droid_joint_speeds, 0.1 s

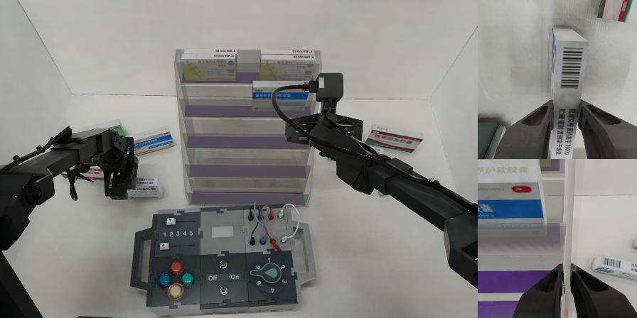R joints 23 10 23 -51 23 65, 476 -147 211, 69 0 -72, 2 -100 1, 4. L joints -1 22 22 -2 43 -92, 392 285 72, 3 -1 -100, 100 3 3, 20. Camera 14 7 862, 49 2 -87, 3 -100 0

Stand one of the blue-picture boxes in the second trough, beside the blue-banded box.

[0.01, 0.00, 0.00, -0.01, 0.01, 0.02, 1.00, -0.07, -0.24, -0.18, 0.09, 0.53, -0.07, 0.79]
